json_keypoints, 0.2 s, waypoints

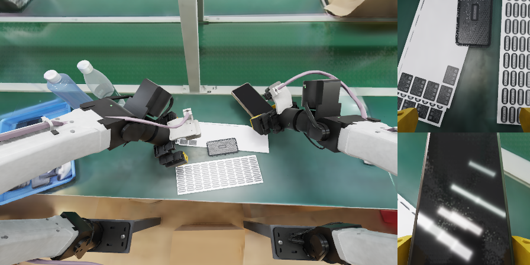R 363 -199 80, 56 40 -73, 56 -83 -2, 77. L 256 64 86, 11 -47 -88, -97 -24 1, 87. Camera 70 -4 579, 41 3 -91, 3 -100 -2
{"right": {"points": [295.7, -247.0, 166.9, 335.6, -159.3, 80.6, 389.8, -239.3, 78.4]}, "left": {"points": [242.7, 120.5, 191.3, 203.8, 51.1, 86.7, 307.9, 76.7, 85.9]}}

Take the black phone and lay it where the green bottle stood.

{"right": {"points": [295.4, -263.7, 167.5, 369.1, -218.5, 79.7, 380.9, -273.2, 79.3]}, "left": {"points": [248.9, 93.6, 193.4, 210.0, 33.2, 83.6, 312.8, 59.5, 84.0]}}
